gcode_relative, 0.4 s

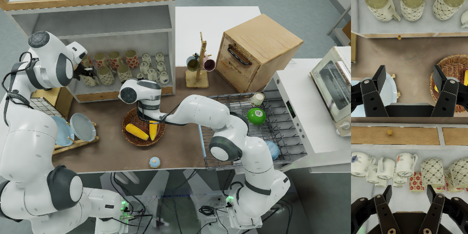R 638 210 241, 77 6 -63, -8 100 0, 70. L 557 432 365, 34 1 -94, 4 -100 1, 71. Camera -89 18 1090, 49 -2 -87, -5 -100 0

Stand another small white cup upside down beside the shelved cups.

T1 G91 G1 X-17.9 Y-1.4 Z22.9 A0.0 B0.2 C-0.1 S70.0
T2 G91 G1 X0.0 Y0.0 Z0.0 A0.0 B0.0 C0.0 S69.9
